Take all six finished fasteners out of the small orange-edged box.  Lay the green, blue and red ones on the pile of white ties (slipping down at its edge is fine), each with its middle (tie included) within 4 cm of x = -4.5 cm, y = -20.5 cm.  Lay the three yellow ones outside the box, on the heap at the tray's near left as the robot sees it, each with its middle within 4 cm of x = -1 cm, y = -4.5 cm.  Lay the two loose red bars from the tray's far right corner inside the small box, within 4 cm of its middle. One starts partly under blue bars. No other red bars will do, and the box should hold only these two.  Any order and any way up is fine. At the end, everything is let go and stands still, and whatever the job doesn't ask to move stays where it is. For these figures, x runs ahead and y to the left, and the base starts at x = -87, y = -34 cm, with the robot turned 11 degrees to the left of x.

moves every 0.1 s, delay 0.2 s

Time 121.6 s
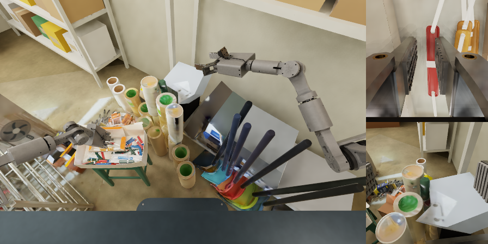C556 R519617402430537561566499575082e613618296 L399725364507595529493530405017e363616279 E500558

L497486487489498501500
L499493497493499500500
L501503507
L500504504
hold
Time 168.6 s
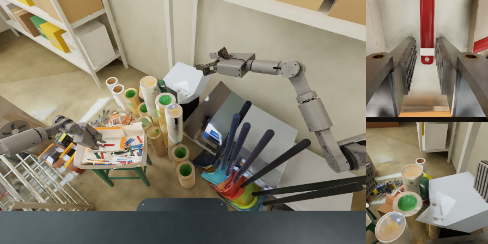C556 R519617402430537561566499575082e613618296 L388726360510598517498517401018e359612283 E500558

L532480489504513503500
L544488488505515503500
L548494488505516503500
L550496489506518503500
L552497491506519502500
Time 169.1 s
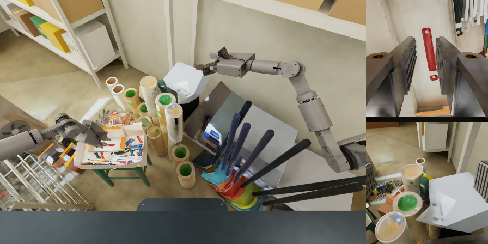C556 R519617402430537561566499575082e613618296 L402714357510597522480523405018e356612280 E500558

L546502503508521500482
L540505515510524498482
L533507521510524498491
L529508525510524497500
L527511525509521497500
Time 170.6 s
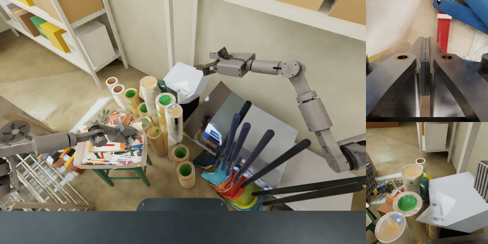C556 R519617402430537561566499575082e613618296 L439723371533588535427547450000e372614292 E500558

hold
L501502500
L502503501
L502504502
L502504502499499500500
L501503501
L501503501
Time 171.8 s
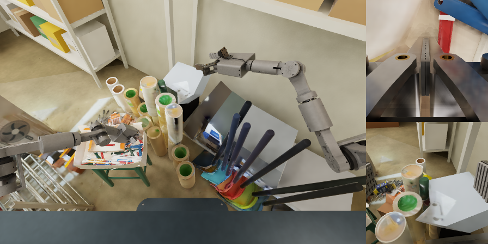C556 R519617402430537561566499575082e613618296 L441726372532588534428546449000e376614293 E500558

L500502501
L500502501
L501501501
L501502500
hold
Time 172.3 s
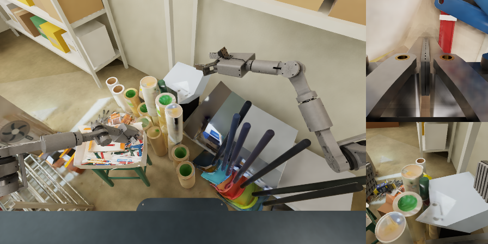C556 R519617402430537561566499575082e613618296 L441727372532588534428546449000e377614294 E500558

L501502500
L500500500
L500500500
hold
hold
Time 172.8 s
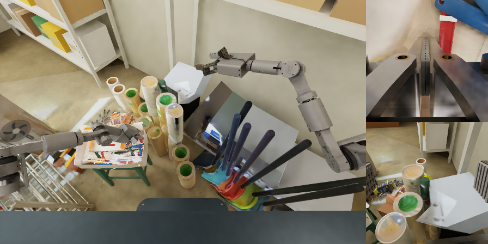C556 R519617402430537561566499575082e613618296 L442728372533588534428547449000e378614294 E500558

L496501497
L493501495
L495501496
L497501499
L500497501
L501493501
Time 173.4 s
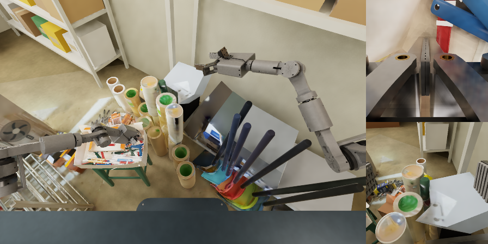C556 R519617402430537561566499575082e613618296 L441727371533588534428547449000e376614294 E500558

L499492499496498504519
L497493497491497509519
L496493496490498510518
L497493496491498510505
L496496496492497509500
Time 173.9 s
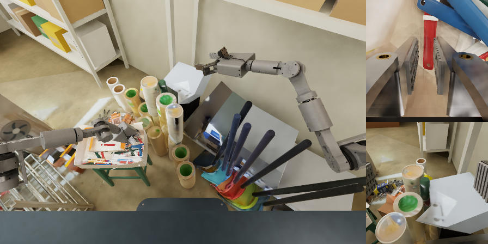C556 R519617402430537561566499575082e613618296 L438725370523593527426535443016e377612297 E500558

L497497496494498506500
L497497497496499505500
L497498497496499504500
hold
L501502501
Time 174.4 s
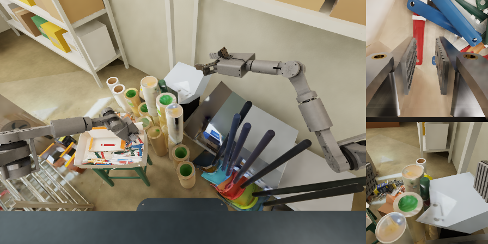C556 R519617402430537561566499575082e613618296 L435723367510598516425518437018e384610304 E500558

L502504501
L503504501
L503504501
L501502501
hold
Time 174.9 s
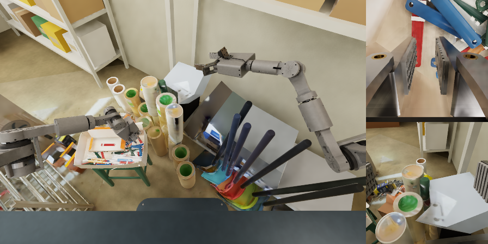C556 R519617402430537561566499575082e613618296 L436725367509599514425516436018e386609305 E500558

hold
hold
L502496502509502492482
L504491504517504484482
L500496499514503485490
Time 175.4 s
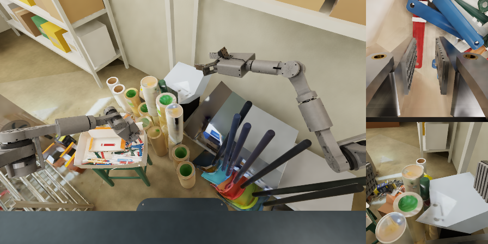C556 R519617402430537561566499575082e613618296 L438724368512598517424521438014e385610304 E500558

L498500501511502488500
L502504503506501494500
L503508503
L504505503
L502501501
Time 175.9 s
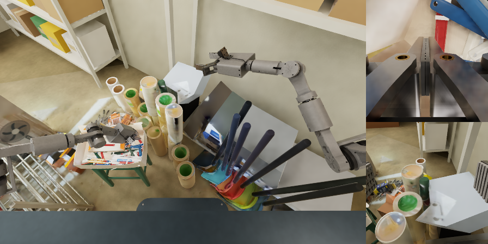C556 R519617402430537561566499575082e613618296 L438723370531588535429546447000e371613291 E500558

hold
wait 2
L500502501
L501504502
L501505502
L502504502
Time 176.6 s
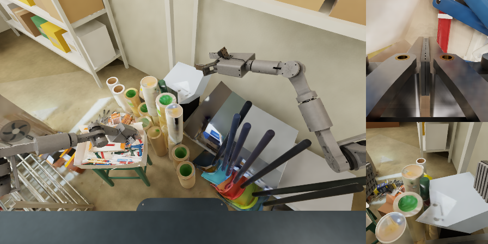C556 R519617402430537561566499575082e613618296 L439724371531588535429546447000e373614292 E500558

L502504501
L502504502
L502504502
L502504502
L502503501
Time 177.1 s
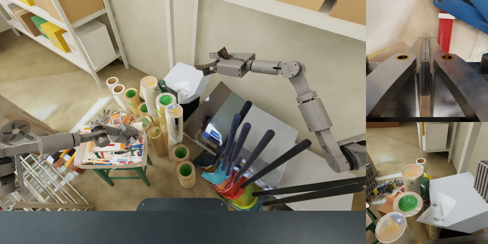C556 R519617402430537561566499575082e613618296 L440726372531588535429546447000e375614293 E500558

L501502500
L501502500
L500502500
L500502501
hold
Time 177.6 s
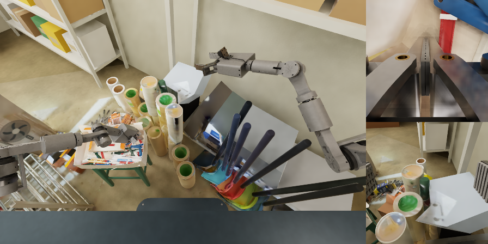C556 R519617402430537561566499575082e613618296 L441727372531588535429546447000e377614294 E500558

L500500500
hold
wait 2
L498500498
L495501496
L494501496
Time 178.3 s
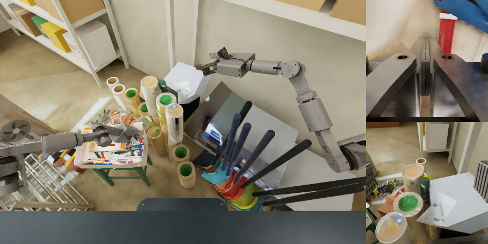C556 R519617402430537561566499575082e613618296 L441728373531588535429546447000e377614294 E500558

L494501496
L495501498
L498501499
L500497500
L501493500
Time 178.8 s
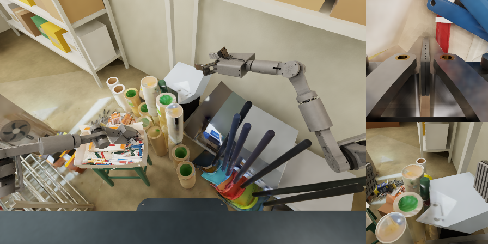C556 R519617402430537561566499575082e613618296 L440728371532588535428547448000e375614293 E500558

L499492499496499504519
L498492497491498509519
L497493498490497510518
L498493498491497509505
L497495496492498509500
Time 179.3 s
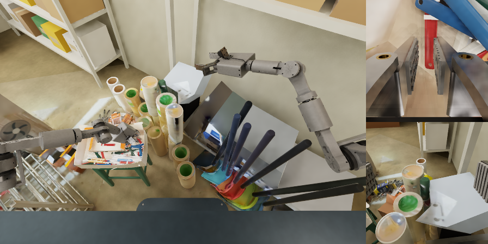C556 R519617402430537561566499575082e613618296 L437725369523593528426535442016e376612297 E500558

L497497496493499507500
L499497497495499505500
L499498498497499504500
L501501500
L502503502
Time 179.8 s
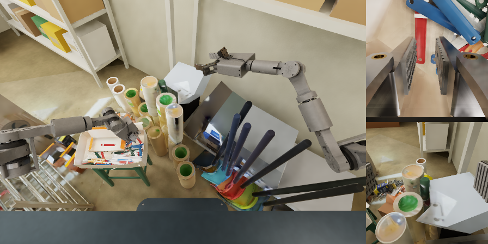C556 R519617402430537561566499575082e613618296 L435723367509598516425517436018e384609304 E500558

L502504502
L503503502
L501502501
hold
hold
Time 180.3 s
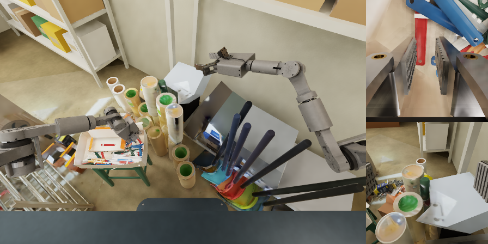C556 R519617402430537561566499575082e613618296 L435725368508599515425516436018e386609305 E500558

hold
L501502500
L502504500500501500500
L503504501500502499500
L502503501
L501504501
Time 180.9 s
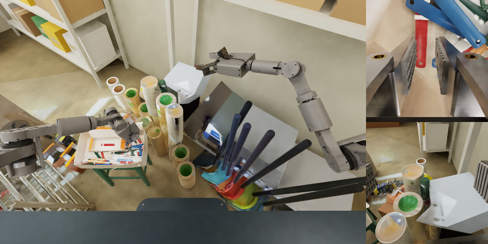C556 R519617402430537561566499575082e613618296 L436726368508599515424516437018e388609305 E500558

L502505501500502500500
L503504500
L502503500
L501503500
L501502501
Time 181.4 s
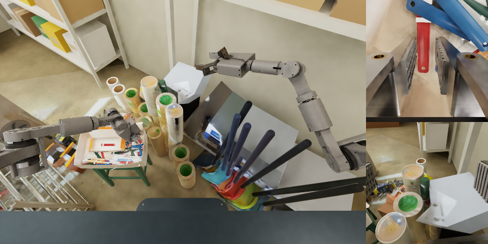C556 R519617402430537561566499575082e613618296 L437728368509598515423516438018e389610305 E500558

L500500500
hold
hold
hold
L500501500500500500494
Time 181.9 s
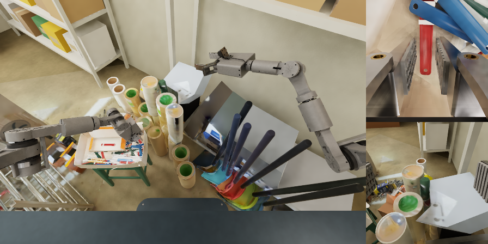C556 R519617402430537561566499575082e613618296 L437728368509598515423517438018e390610305 E500558

L500501501500500500494
L500500500500500500495
hold
hold
hold
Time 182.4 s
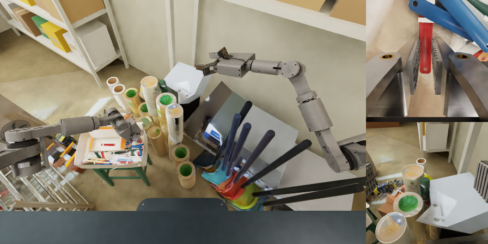C556 R519617402430537561566499575082e613618296 L437728368509598515423517438011e391610306 E500558

L500501501498500502500
L501501501496500505500
L502500502498500503500
L503500501
hold
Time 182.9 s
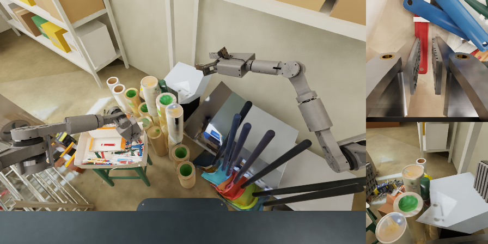C556 R519617402430537561566499575082e613618296 L437728368505599512423512438011e394609307 E500558

hold
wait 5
L500499500501500499506
L500499500502500497506
L500500500502500498505
hold
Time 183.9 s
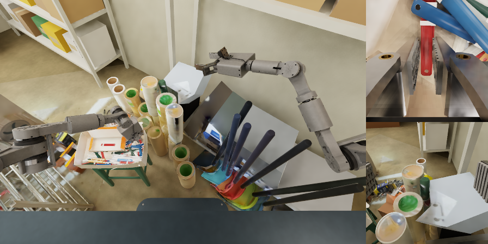C556 R519617402430537561566499575082e613618296 L438728368507599513423513438013e395609307 E500558

hold
L500501500
hold
L501502500
L501502500
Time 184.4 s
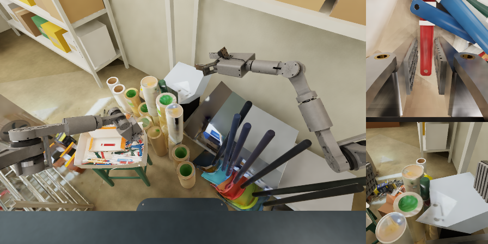C556 R519617402430537561566499575082e613618296 L438728368508599514422515439015e393610306 E500558

hold
L500501501
hold
L500500500
hold
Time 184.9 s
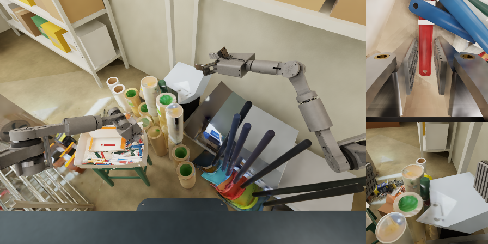C556 R519617402430537561566499575082e613618296 L438728369508599514422515439015e393610306 E500558

hold
hold
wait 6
L500501500499500501500
L500501501498500503500
hold
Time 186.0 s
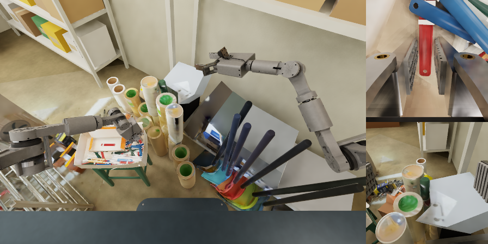C556 R519617402430537561566499575082e613618296 L438728369508599514423515438015e393610306 E500558

L502498501
L501497500500500500490
L500499500500500500490
L501500500500500500494
L500500500500500500506
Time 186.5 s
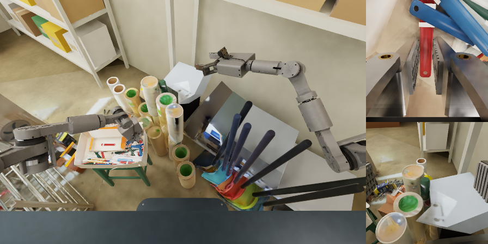C556 R519617402430537561566499575082e613618296 L438728368506599512423512438006e396609307 E500558

L500500500500500500506
L500500500500500500506
L500500500500500500506
L500502501500500500505
L501504501500500500505
L501504501500500500505
L500500500500500500505
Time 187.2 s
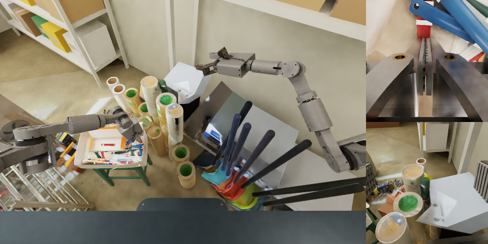C556 R519617402430537561566499575082e613618296 L438728369505599512423512438001e396609307 E500558

L500500500500500500505
L500501499500500500505
L501499499500500500505
L500498500500500500505
L500499500500500500505
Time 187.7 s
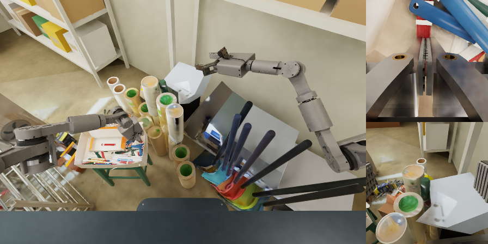C556 R519617402430537561566499575082e613618296 L438729369505599512423512438001e396609307 E500558

L500500500500500500505
L500500500500500500505
L501500500500500500505
L501500500500500500505
L500500500500500500505
L500502500500500500505
L501504501500500500505
L501503500500500500505
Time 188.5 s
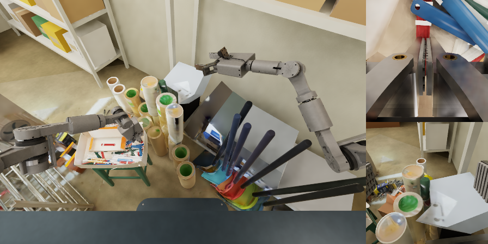C556 R519617402430537561566499575082e613618296 L438728368506599513423512438001e396609307 E500558

L500499499500500500505
L498496499500501500505
L498496498500501500505
L497500499500500500505
L498503499500500500505
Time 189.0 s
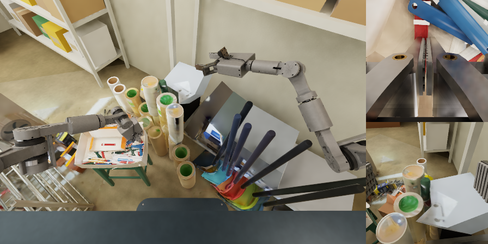C556 R519617402430537561566499575082e613618296 L438728368506599513422512438001e395609307 E500558

L499504499500500500505
L500504499500500500505
L499503498500500500505
L499500498500500500505
L498498498500500500505
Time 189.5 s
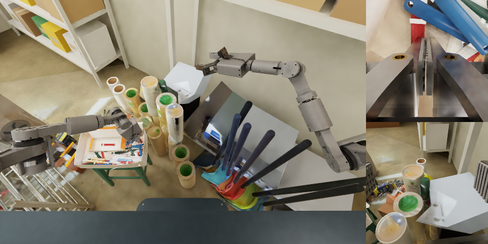C556 R519617402430537561566499575082e613618296 L437729368506599513423513438001e394610306 E500558

L498498498500500500505
L497500498500500500505
L499500499500500500505
L500500500500500500505
L500502500500500500505
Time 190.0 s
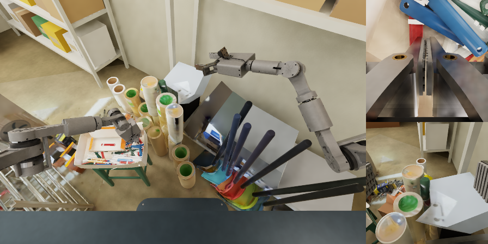C556 R519617402430537561566499575082e613618296 L436729367506599513423513438001e392610306 E500558

L501504500500500500505
L500500500500500500505
L500500500500500500505
L500502500500500500505
L501500500500500500505
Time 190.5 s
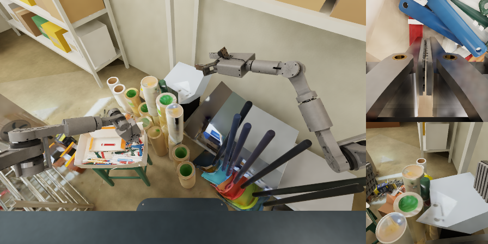C556 R519617402430537561566499575082e613618296 L436729367506599513423513438001e392610306 E500558

L500498500500500500505
L499498499500500500505
L500499499500500500505
L500500500500500500505
L501500500500500500505
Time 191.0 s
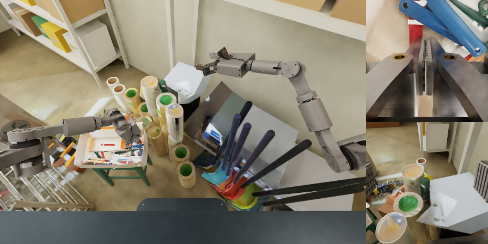C556 R519617402430537561566499575082e613618296 L436729366506599513423513437001e392610305 E500558

L501500500500500500505
L500500500500500500505
L500496500500500500505
L501492500500500500505
L503488502500501501516
L504486503500502503516
L505495505500502502512
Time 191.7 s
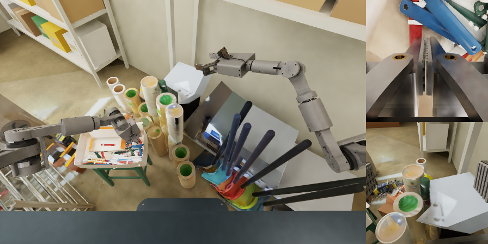C556 R519617402430537561566499575082e613618296 L436727366506599513423512438001e390610306 E500558

L506505506
L504505503
L502501501
hold
hold
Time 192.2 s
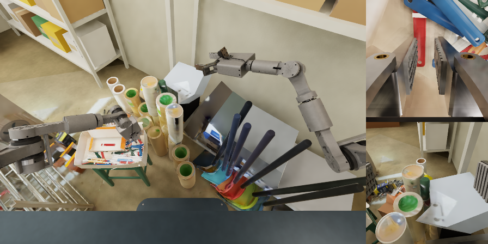C556 R519617402430537561566499575082e613618296 L436726368503599512422510438016e392609307 E500558

hold
L502496500506500493484
L503493500512501486484
L500493496514502483491
L495494496514501483500
L498498497509500488500
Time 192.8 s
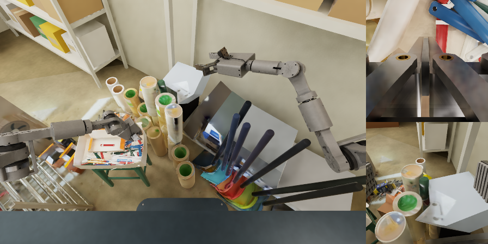C556 R519617402430537561566499575082e613618296 L440723369518595524423529443000e381611301 E500558

L499504499504499494500
L503506503
L505507504
L503504503
hold
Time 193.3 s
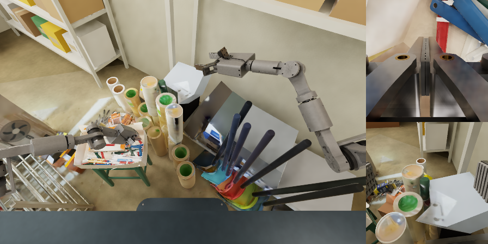C556 R519617402430537561566499575082e613618296 L439723369531588536429547447000e370614291 E500558

hold
hold
L500502500
L501504501
L501504502
L502504502
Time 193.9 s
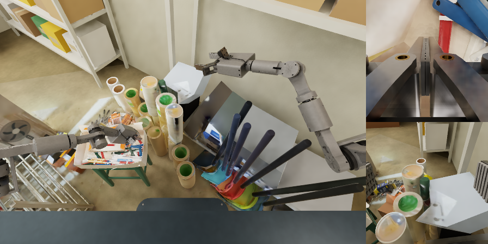C556 R519617402430537561566499575082e613618296 L440724370531588536429547447000e372614292 E500558

L502504502
L502504502
L501504502
L501504501
L501503501
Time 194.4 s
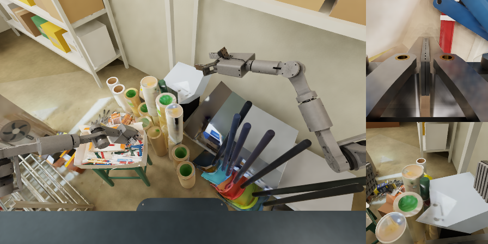C556 R519617402430537561566499575082e613618296 L440726371531588536429547447000e374614293 E500558

L501502501
L501502501
L501502500
L500502500
L501502501
